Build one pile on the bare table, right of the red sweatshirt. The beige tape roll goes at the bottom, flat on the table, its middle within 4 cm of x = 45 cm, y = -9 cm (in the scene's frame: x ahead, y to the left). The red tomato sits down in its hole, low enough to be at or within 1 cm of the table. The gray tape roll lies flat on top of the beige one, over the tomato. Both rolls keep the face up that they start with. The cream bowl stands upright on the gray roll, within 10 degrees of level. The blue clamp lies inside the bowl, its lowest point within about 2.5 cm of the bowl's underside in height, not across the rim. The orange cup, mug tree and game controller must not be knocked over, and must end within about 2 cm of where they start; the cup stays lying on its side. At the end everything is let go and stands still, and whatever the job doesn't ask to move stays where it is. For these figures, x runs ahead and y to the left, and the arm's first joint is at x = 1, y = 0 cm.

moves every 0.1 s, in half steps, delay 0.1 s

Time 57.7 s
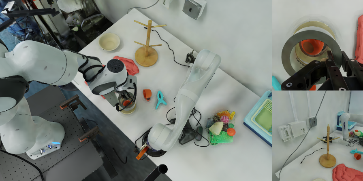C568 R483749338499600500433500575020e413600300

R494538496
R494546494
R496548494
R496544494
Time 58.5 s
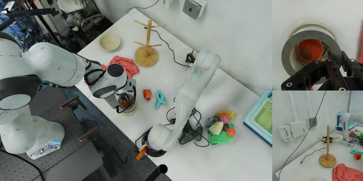C568 R482757338499600500433499575020e419603303

R502504496
R504504496
R504504496
R504504496
R504504496
R504504496
R502504496
R502504496
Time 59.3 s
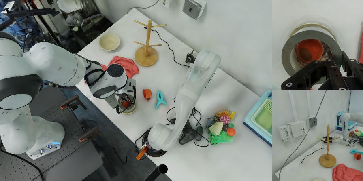C568 R482758338499600500433499575020e419603303

R502502498
hold
hold
R502502498500500500526
R502502498500500500526
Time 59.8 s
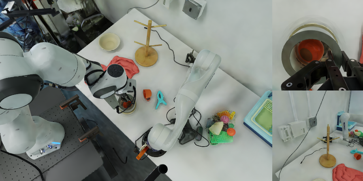C568 R482758338500600500433500574020e419603303

R502502498500500500526
R500502498500500500518
R498502498500500500509
R498502498
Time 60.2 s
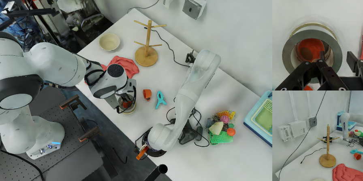C568 R482758338500600500433500574045e419603303

R498502496
R498502496
R498502496
R498502496
R498502496
R498502498
R498478498
R498454498
R495414508502502502500
R489378519
R476384562508508507500
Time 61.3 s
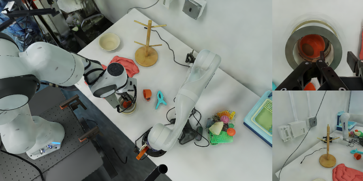C568 R484753339501600501433500574045e416602302

R462406603517514509500
R450448635521518513500
R445486650523518517500
R449508653521520519500
